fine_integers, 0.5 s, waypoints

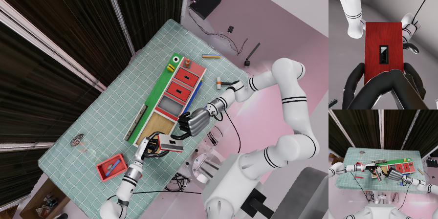R 347 -37 323, 33 65 -69, -16 76 63, 83, tips -29 76 138, -43 145 153, -31 77 82, -45 76 74, -65 69 67. L 343 44 307, -49 -82 30, 70 -57 -43, 63, tips 24 85 130, 45 137 147, 39 79 96, 49 70 65, 58 73 48. Camera 351 26 1123, 10 -11 -99, -77 -63 -1
34682,-3743,32301,-537,25908,9815,8330,-2904,7593,13762,-4285,14531,15327,-3064,7659,8224,-4462,7619,7378,-6459,6945,6723,34258,4425,30682,11962,11134,-21323,6341,2435,8530,12973,4511,13689,14702,3938,7950,9553,4927,6951,6501,5829,7325,4825

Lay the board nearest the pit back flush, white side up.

30568,-1250,32407,-4478,23974,9560,8892,-2884,7676,13706,-4298,14403,15338,-3064,7659,8223,-4462,7619,7377,-6455,6946,6715,32727,5206,30741,12225,11037,-22403,1745,2440,8508,12994,4516,13639,14700,3938,7950,9553,4913,6954,6480,5829,7325,4825
